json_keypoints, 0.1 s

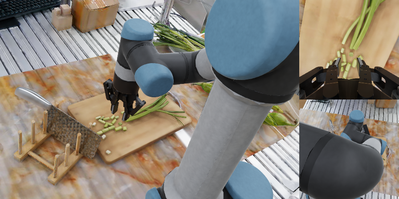R 402 35 75, -2 -1 -100, -93 -37 2, 32. Camera -112 492 803, 49 -54 -69, -56 -80 23
{"arm": {"points": [404.0, 36.6, 195.4, 426.2, 44.3, 74.9, 377.7, 25.3, 76.0]}}

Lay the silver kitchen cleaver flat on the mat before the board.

{"arm": {"points": [447.8, 112.7, 237.8, 466.8, 110.9, 113.3, 402.5, 71.6, 127.6]}}
